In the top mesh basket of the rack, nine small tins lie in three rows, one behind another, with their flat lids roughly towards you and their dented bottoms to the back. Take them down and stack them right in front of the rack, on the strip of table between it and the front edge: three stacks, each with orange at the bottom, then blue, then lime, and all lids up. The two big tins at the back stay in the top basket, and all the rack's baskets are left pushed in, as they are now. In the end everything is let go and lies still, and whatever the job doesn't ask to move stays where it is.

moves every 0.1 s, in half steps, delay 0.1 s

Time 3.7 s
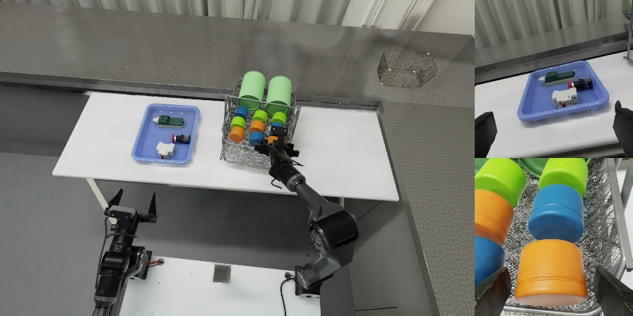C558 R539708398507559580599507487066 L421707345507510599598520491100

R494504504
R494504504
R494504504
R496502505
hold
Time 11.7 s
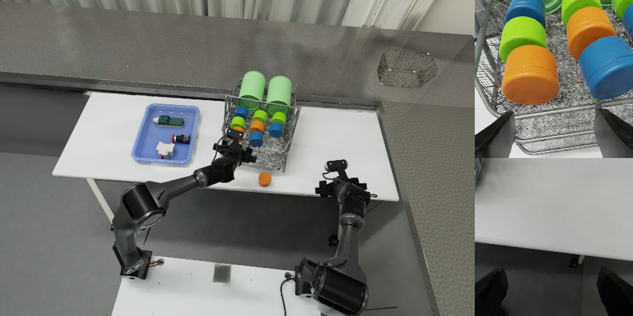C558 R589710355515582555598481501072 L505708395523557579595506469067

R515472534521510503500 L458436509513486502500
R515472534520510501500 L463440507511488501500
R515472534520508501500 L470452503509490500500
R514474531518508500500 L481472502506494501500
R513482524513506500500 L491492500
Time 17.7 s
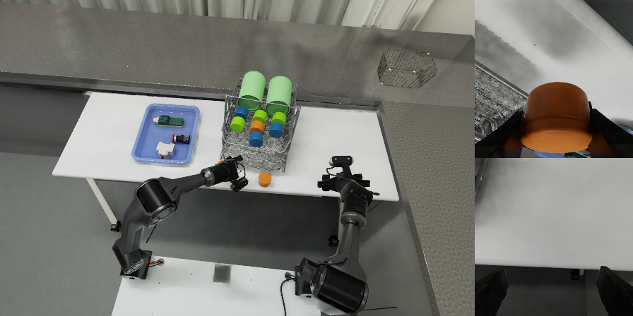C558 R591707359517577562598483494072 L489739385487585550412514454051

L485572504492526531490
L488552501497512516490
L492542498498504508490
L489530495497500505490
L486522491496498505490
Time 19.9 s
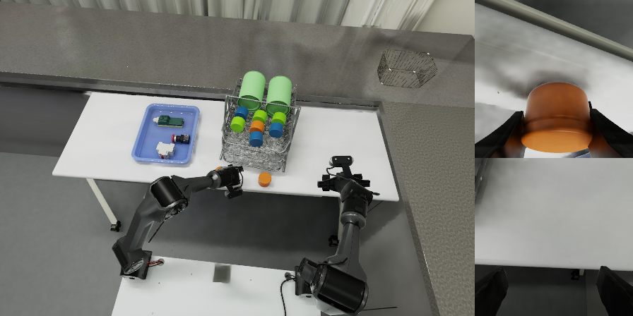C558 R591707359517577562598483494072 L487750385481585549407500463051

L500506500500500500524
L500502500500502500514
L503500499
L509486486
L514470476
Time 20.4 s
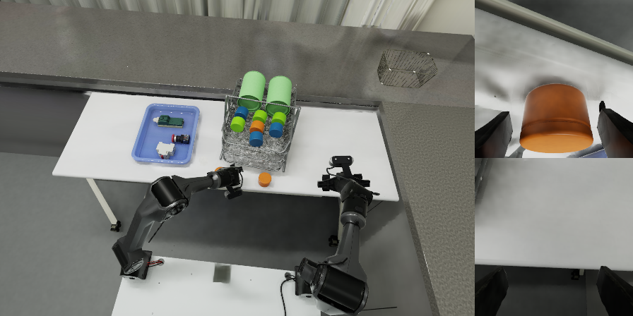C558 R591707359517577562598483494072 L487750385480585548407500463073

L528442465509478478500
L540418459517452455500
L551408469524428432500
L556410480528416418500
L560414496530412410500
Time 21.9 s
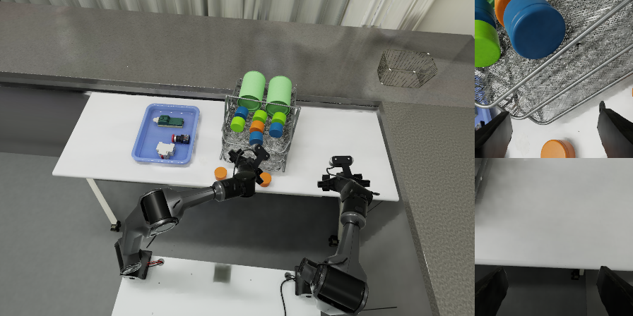C558 R591707359517577562598483494072 L514710382507561579582542461073

L545432540525442401500
L536452546521460428500
L525468550516476452500
L516474536513492477500
L508472524511500490500
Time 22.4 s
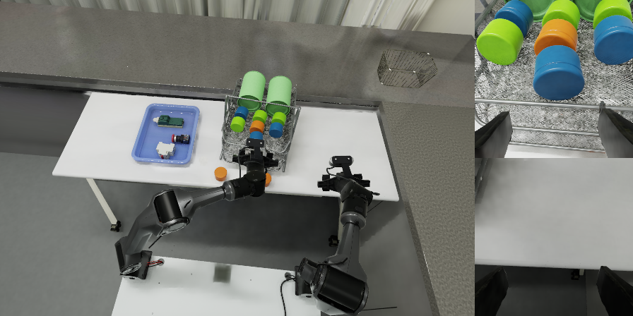C558 R591707359517577562598483494072 L520707389506551586600502492073

L507468517510504494500
L509464513511506496500
L507466512511506496500
L507466512511504496500
L506470510508504497500
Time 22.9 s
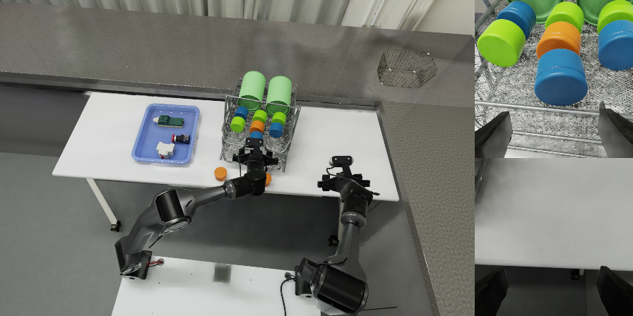C558 R591707359517577562598483494072 L520706390507549587600501492073

L504476506505502498500
L501486503
L499490502
L498494499
L498494499
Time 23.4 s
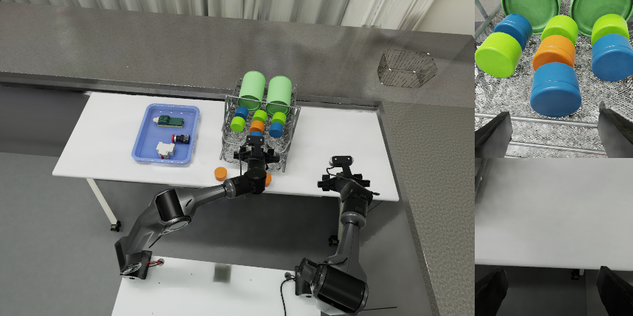C558 R591707359517577562598483494072 L521703391508547588600500491073

L498496499
hold
hold
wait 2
L501512521
L502522541
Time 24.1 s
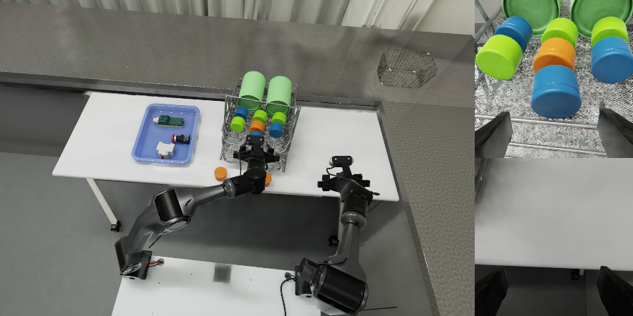C558 R591707359517577562598483494072 L521702391508547588600499491073

L504530555
L506542556
L508540544
L509530531
L507518517
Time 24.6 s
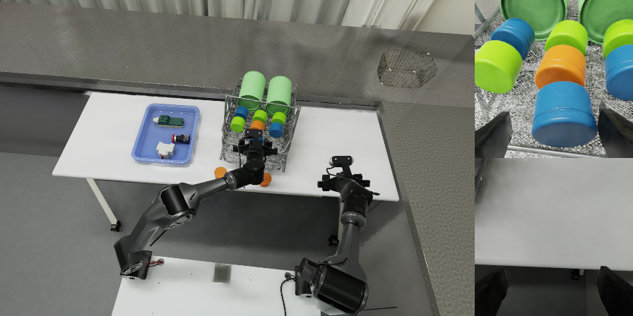C558 R591707359517577562598483494072 L520707401507547588600500492073

L507512508
L506510501
L506510501
L506510501
L506510501
L504508500
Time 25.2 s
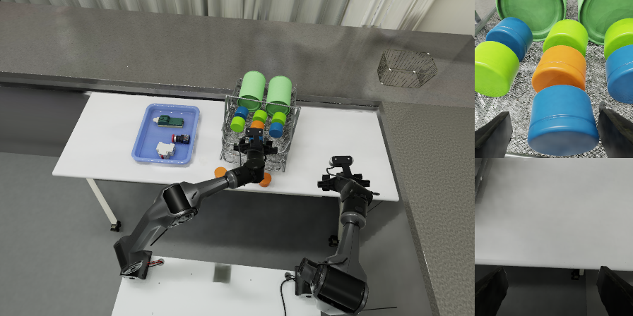C558 R591707359517577562598483494072 L521708402507547588600500492073

L503504499
hold
hold
hold
L501500498500500500467
L500502500500500500467
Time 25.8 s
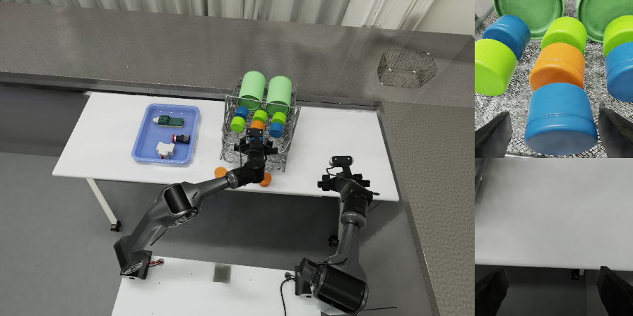C558 R591707359517577562598483494072 L521708402508547588600500491061

L500500500500500500480
L500500500500500500490
L500500500500500500490
L500500500500500500490
L500484487
L497470474
L481458456495516529490
L470448439493534556490
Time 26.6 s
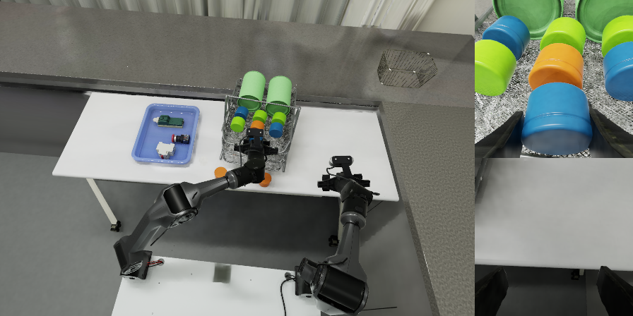C558 R591707359517577562598483494072 L521707400509548587599503489051

L455462436486550584490
L449484440484560597490
L447516448479566603490
L447538454475570603490
L445554462471574602490
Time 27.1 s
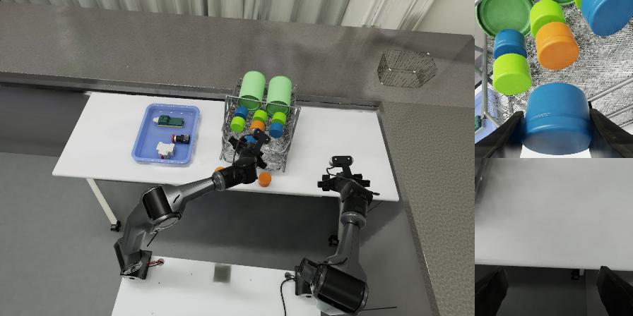C558 R591707359517577562598483494072 L512702389508563577565556448051

L440562469470576599490
L439570475467578595490
L442574479467580593490
L442578481464584589490
L442582483462586588490
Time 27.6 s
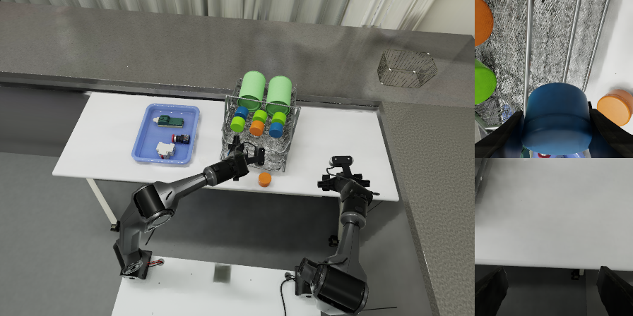C558 R591707359517577562598483494072 L500713385498580561483559421051

L444588487461588586490
L444596491460588583490
L452602494460578574490
L456602494463568564490
L468596493471546546490
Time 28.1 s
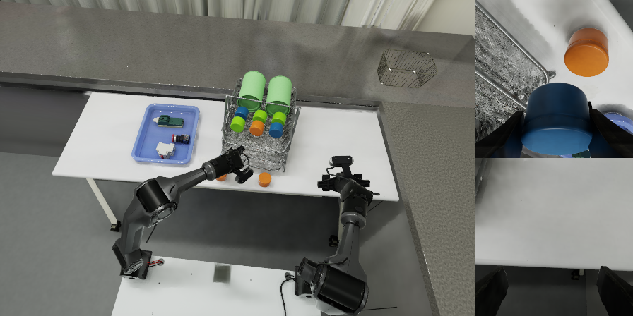C558 R591707359517577562598483494072 L490727386484586548418516445051

L476588491477530529490
L487572489484512515490
L494558490490504506490
L494542490492498503490
L493532488493496501490
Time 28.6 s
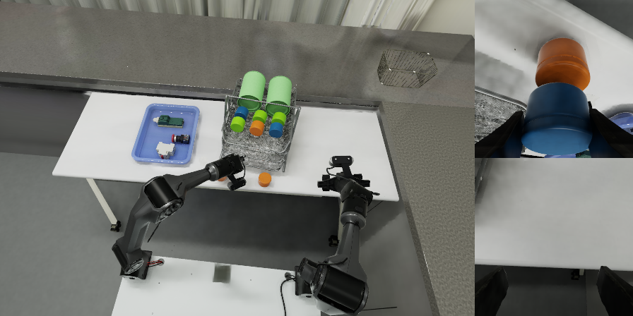C558 R591707359517577562598483494072 L488736386480587544410502457051

L493528488493496501490
L493526488493496501490
L493524488493494501490
L493524488493494501490
L493522488493494501490
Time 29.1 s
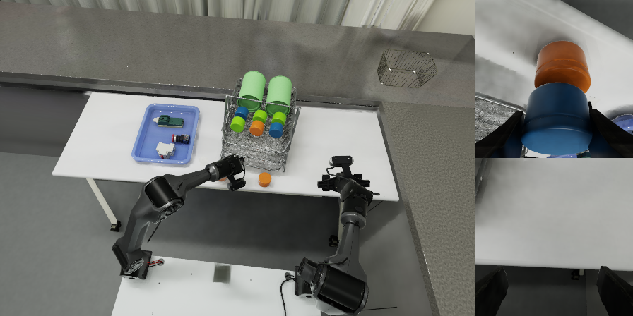C558 R591707359517577562598483494072 L488738386480588544410501457051

L495516491493496501490
L498508495
L499504497
hold
hold
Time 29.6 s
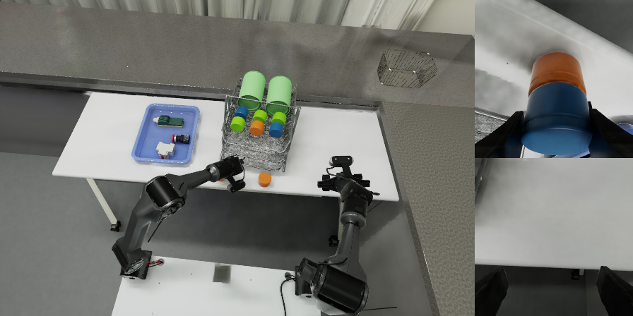C558 R591707359517577562598483494072 L487740384479589541410500455051

L502500501500500500505
L499500502
L499502502500500500524
L499504502500500500524
L500502500500500500514
L503498499
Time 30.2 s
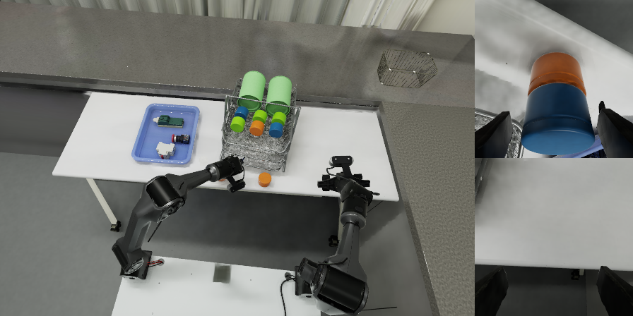C558 R591707359517577562598483494072 L487740385479589541411500455073

L508484488
L514468476
L528438469510476480500
L543412465518452458500
L556398480528426433500
